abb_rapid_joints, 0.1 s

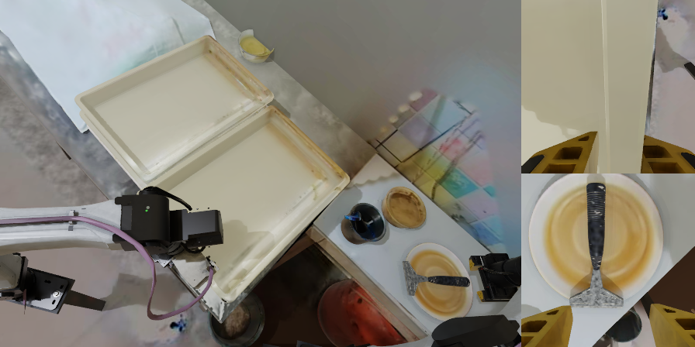R joints -43 107 105 -76 8 33, 274 -682 189, 6 -24 -97, -97 -24 0, 52. L joints -69 103 100 -76 -6 54, 154 58 189, 18 -15 -97, -83 52 -23, 17. Camera 0 1 884, 48 -8 -87, 23 -95 22
T_ROB_R: MoveAbsJ [-42.6,107.2,105.4,-76.3,7.8,33.0], vmax, fine, tool0;
T_ROB_R: g_MoveTo 51.9;
T_ROB_L: MoveAbsJ [-68.6,103.1,100.3,-75.6,-6.2,54.3], vmax, fine, tool0;
T_ROB_L: g_MoveTo 16.8;

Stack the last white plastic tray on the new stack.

T_ROB_R: g_MoveTo 52.0;
T_ROB_L: MoveAbsJ [-67.5,103.7,118.5,-83.1,-10.1,57.0], vmax, fine, tool0;
T_ROB_L: g_MoveTo 0.0;
